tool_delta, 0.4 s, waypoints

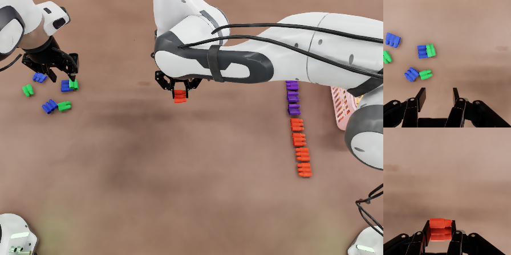R -34 796 439, 1 98 -18, 100 0 4, 36. L -365 722 451, 0 100 0, 100 0 0, 51. Camera 892, 0 93 38, 100 0 0

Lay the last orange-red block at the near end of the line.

R413622526500498501464 L500500500500500500501
